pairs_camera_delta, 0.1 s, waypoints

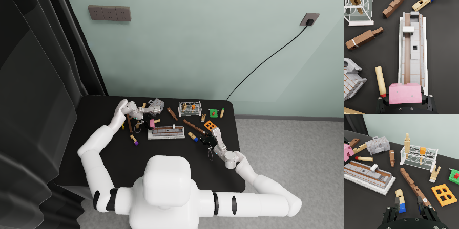R 207 136 1301, -44 -45 78, 88 -39 27, 35. L -141 66 1382, 47 41 78, 11 85 -51, 56. Camera 1309, 3 -53 -85

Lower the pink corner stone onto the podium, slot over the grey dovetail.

R: position x=+0 y=+1 z=+1 rotation rx=-0.2 ry=+0.0 rz=-0.6 grip=+1 | L: position x=-12 y=+19 z=-6 rotation rx=-1.2 ry=+1.1 rz=+2.1 grip=-41
